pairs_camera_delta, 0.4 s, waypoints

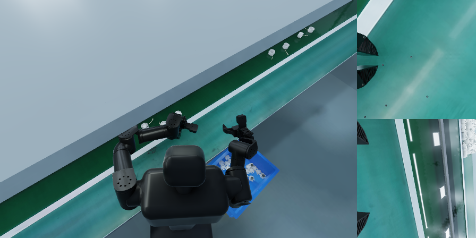R 337 25 1349, -24 -38 89, 95 -28 14, 94. L -2 119 1413, -1 52 86, -30 82 -50, 15. Camera 1308, 1 -52 -85

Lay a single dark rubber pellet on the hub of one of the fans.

L: position x=+6 y=+20 z=+10 rotation rx=-0.1 ry=+0.0 rz=+0.1 grip=+1
